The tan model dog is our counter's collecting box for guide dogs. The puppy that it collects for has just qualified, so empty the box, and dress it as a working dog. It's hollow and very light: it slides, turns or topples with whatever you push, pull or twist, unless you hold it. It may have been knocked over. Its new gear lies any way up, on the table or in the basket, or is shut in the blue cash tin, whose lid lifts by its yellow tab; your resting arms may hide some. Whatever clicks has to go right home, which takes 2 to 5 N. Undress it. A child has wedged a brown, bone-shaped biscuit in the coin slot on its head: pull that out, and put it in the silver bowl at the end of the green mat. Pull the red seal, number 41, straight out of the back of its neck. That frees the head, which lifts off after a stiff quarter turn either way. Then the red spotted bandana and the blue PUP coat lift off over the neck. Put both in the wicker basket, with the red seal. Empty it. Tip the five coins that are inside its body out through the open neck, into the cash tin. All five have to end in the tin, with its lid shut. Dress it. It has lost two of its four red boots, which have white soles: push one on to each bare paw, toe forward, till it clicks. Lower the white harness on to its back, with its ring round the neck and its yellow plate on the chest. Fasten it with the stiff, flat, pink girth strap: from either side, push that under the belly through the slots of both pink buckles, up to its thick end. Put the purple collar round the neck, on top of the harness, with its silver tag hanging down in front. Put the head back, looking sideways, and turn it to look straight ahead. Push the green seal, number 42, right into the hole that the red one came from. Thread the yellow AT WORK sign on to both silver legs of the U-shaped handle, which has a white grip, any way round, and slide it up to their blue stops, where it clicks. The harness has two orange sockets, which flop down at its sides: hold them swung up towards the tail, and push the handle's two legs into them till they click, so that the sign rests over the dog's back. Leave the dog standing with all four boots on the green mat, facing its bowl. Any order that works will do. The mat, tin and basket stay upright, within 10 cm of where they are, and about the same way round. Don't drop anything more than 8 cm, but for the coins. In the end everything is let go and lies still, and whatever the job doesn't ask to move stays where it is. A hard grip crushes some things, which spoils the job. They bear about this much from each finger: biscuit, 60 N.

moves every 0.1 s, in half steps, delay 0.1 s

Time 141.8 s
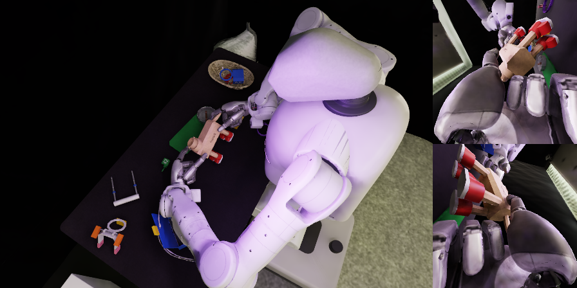C560 R502720396440524423557446439055e588659467 L483725370574497567446557562079e509679269

R483496499528492523490 L448472510
R476492496538488533490 L448462522
R472490496544486539490 L450452525
R471492494547486539490e500534493 L472450515
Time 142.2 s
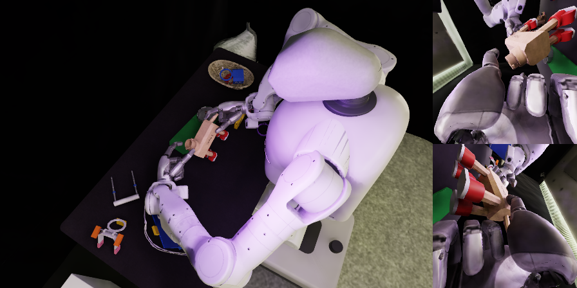C560 R497719396440531426571478433055e585660465 L472717374574497567446557562079e507677270

R471490494547486539490e532568499 L493452504
R469494502552488544490e527562495 L519452489
R466492502554486547490e510548489 L540452478
R465492500553486545490 L562458463
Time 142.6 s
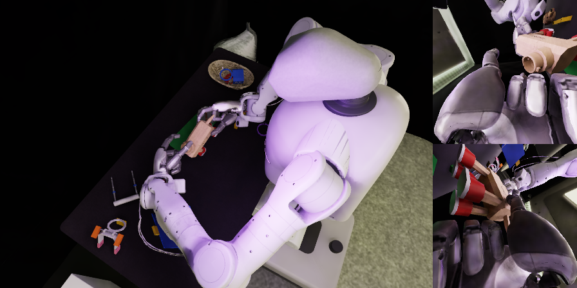C560 R490717395438537431578524443055e585668463 L476705372574497567446556563079e508670265

R470492497547486539490 L577460457
R472490496540488536490 L568470462
R475492497537490534490e495524487 L558480468
R482494497529492525490 L541488475
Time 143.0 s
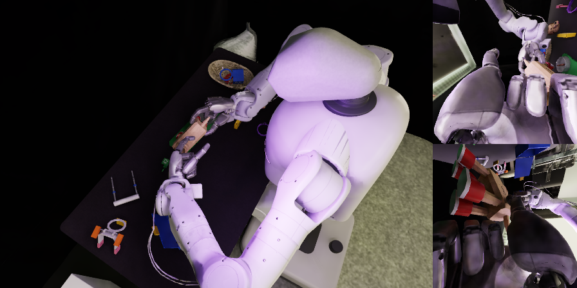C560 R484715395433541438570562465055e584673460 L492698364574497567446556563080e513658255

R487494498520494518490 L530492480
R492494498511496510490e502512496 L515496491
hold
hold
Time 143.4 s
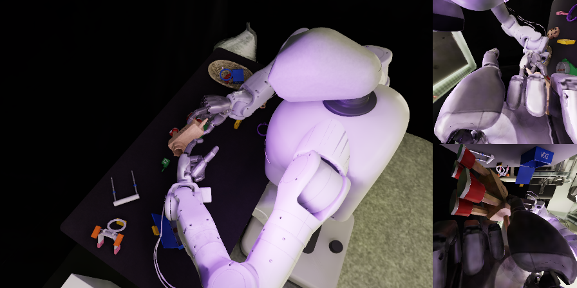C560 R482715395432542440567569472055e584675459 L496696362574497567446556563080e515652252

hold
hold
hold
hold
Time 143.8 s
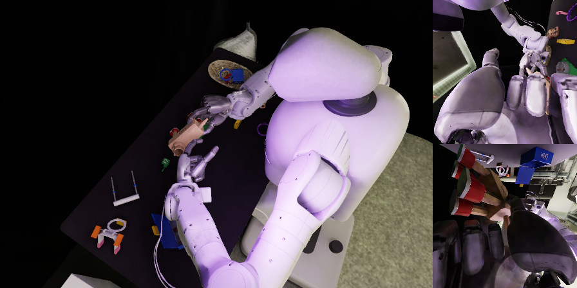C560 R482715395432542440566569472055e584675459 L495697362574497567446556562080e515652252

L495504503494492490500
L491508508486484480500
L488512512479478468500
L486514515474472460500
L484516516473468458500
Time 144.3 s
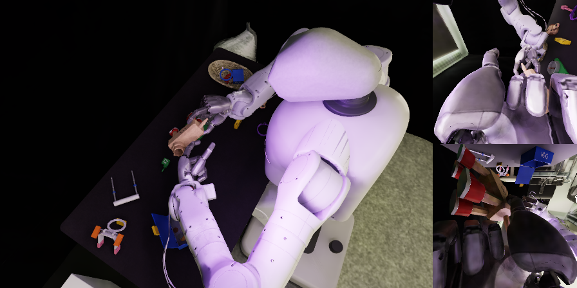C560 R482715395432542440566570473055e584675459 L493699364560493580452577543080e515650251

L484514516472468456500
L484514516470470457500
L482514517471468459500
L482514517473468458500
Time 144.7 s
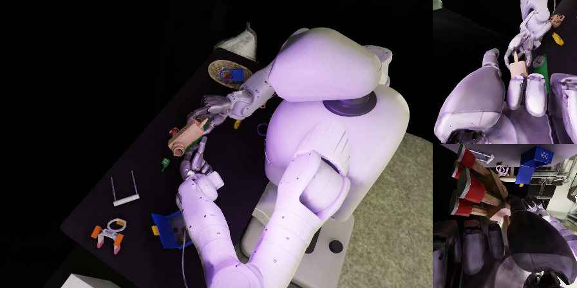C560 R482715395432542440566570473055e584675459 L489703368536496593474596514080e515649251

L484512519474470457500
L484512519473468458500
L485512518472468456500
L484512519472470456500
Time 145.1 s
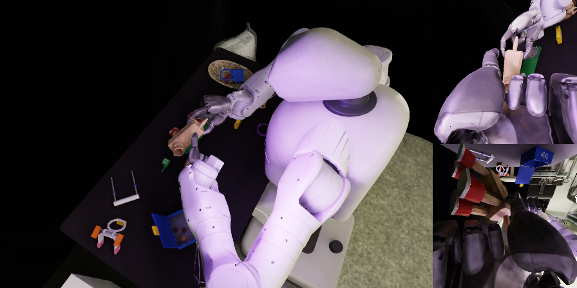C560 R482715395432542440566570473055e584675459 L485706372512510599508599489080e512654254

L485512521473470458500
L485510521474468457500
L485512521474468457500e450494549
L485510518475472462500
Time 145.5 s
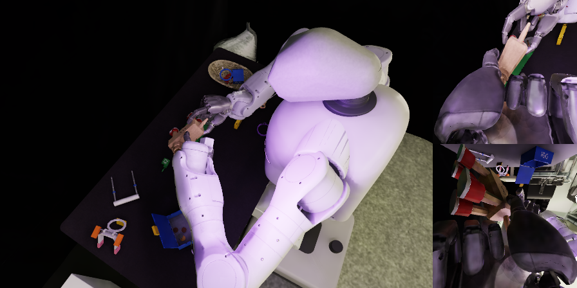C560 R482715395432542440566570473055e584675459 L482710375495529595545586476080e505657262

L481506516476474468500
L478506511478474471500e449388563
L474506506477476474500e462400560
L477500500485484486500e479438538
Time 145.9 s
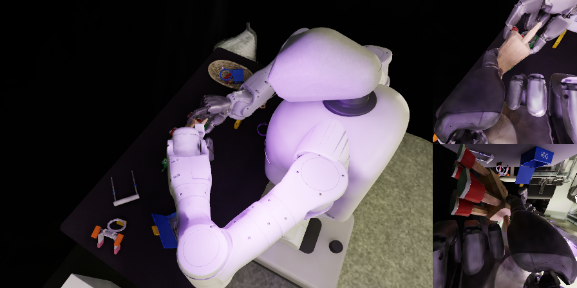C560 R482715395432542440566570473055e584675459 L481712378489544589566570473080e497645271

L489494502
hold
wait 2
L498504513
L497508525497500499500
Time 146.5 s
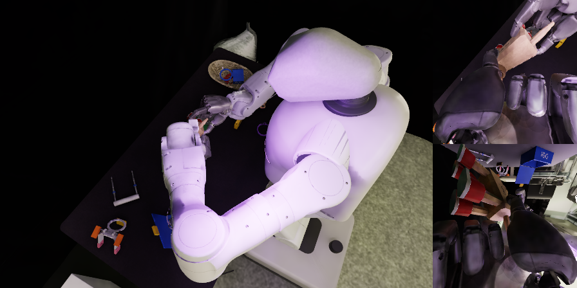C560 R482715395432542440566570473055e584675459 L479711379488546588566570473080e494639277

L497510530
L498514527e485476541
L497512525e487468540
L494508522
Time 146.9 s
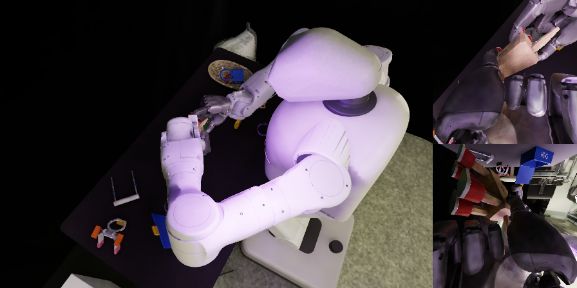C560 R482715395432542440566570473055e584675459 L478714385488546588566569472080e491637283

L498506513500500500460
L499502503500500500460
L500498500500500500485
L500500500500502500487
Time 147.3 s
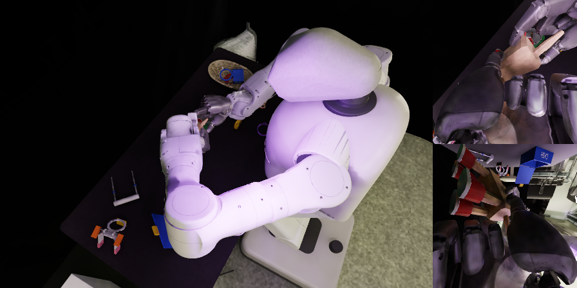C560 R482715395432542440566570473055e584675459 L478715387488547588566569472055e491636286

L500500500500500500487
L501500502500500500487
hold
hold
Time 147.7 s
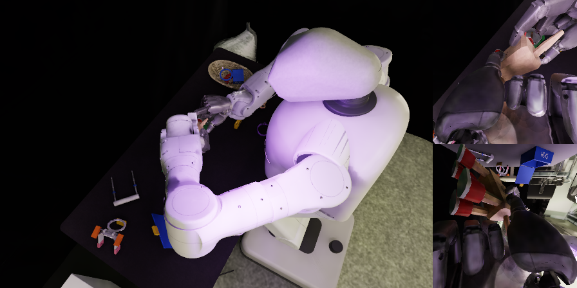C560 R482715395432542440566570472055e584675459 L478715387488547588566569472055e491636286

hold
hold
R500500500500500500530
R500500500500500500530
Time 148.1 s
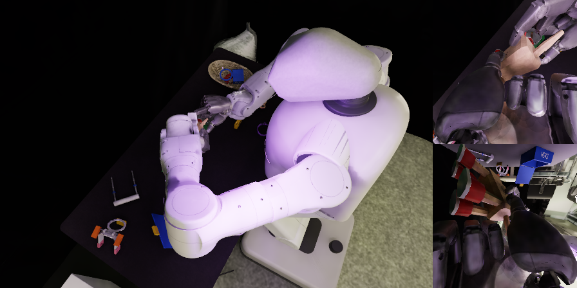C560 R482715395432542440566570472060e584676459 L478715387489547588566569472055e490635286

R504498502500500500519
R506496506e529526501 Le501470513
R508496509e538532501 Le501462518
R512500512
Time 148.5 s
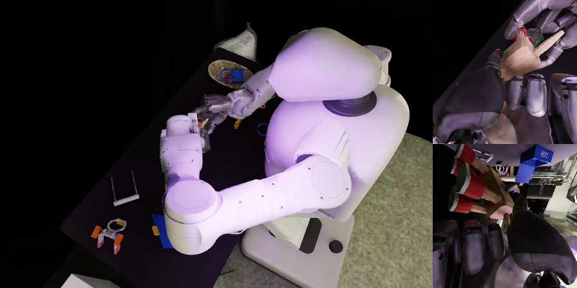C560 R483714395432541440566570473080e587677460 L478715387489547588566569472055e490633288

R512496512
R512494512
R513494513e536520502 Le502462520
R515494514e542526500 Le504458523
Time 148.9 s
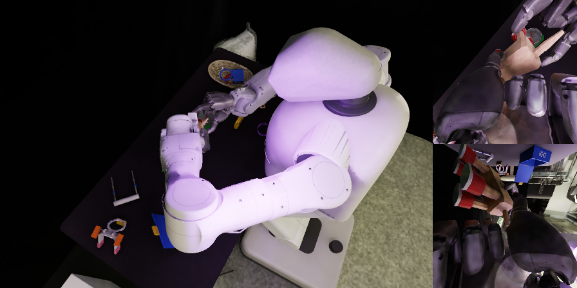C560 R486712398432541440566570473080e592679461 L478715387489547588567569472055e491631288

R515496514 L497498499501504506490
R514492512 L497498499502506511490
R515492514 L495498508500516528490
R514494515e531512500 L491496512501526544490e505460532
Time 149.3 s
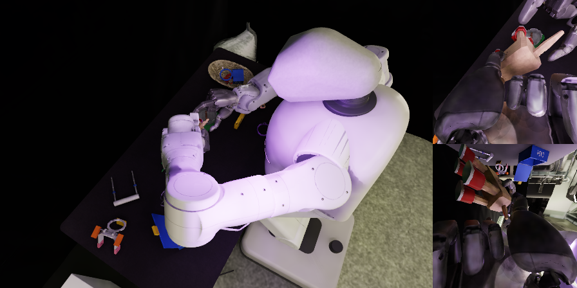C560 R489711400432541440566570473080e598681462 L478714388490545589556577468055e491627291

R512496516e531518498 L492498514501534548490e505456536
R514500515 L491500512500540551490
R512498516 L491504512499542549490
R510500520 L490504511497544546490
